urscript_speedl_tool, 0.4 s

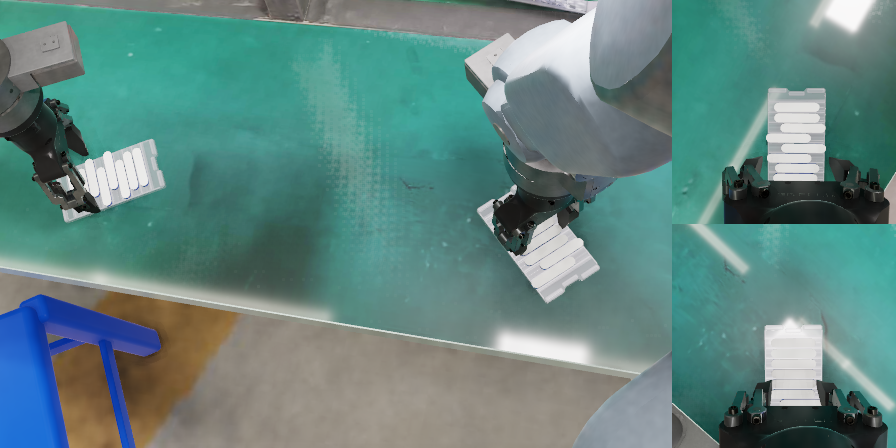R 57 843 306, 0 100 0, 86 0 51, 48. L -430 844 405, -1 100 0, 29 1 -96, 74. Camera 861, -16 92 36, 98 17 0

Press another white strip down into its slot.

speedl(in_tool([-0.023, -0.001, 0.000, 0.01, -0.01, 0.00]), a=5) # right
rq_move(68) # right
speedl(in_tool([-0.001, 0.000, 0.001, 0.00, 0.00, 0.00]), a=5) # left
rq_move(72) # left
